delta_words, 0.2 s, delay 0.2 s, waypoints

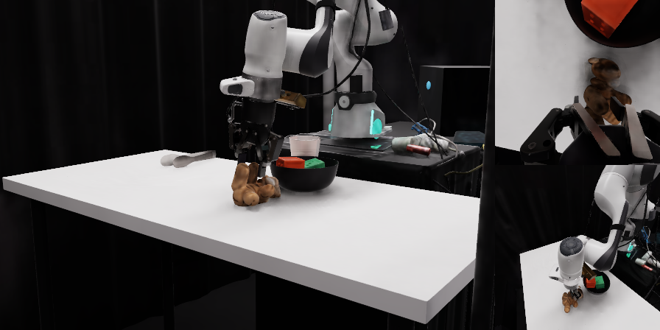R 7 251 1232, -12 99 9, 78 15 -61, 54. Camera 325, 0 19 98, 100 1 0

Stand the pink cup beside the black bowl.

R right 10 up 40 away 30 cw 1 open 1
